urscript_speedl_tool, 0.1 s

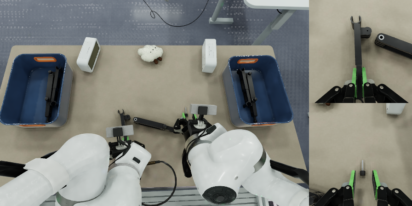R 152 675 182, 0 69 73, 100 0 -1, 37. L -82 688 90, -11 82 56, 98 1 18, 11. Camera 717, 3 94 33, 100 -3 0

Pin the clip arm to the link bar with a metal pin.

speedl(in_tool([-0.007, -0.013, 0.071, 0.00, 0.00, 0.00]), a=5) # right
rq_move(151) # right
speedl(in_tool([0.000, 0.000, 0.000, 0.00, 0.00, 0.00]), a=5) # left
rq_move(254) # left
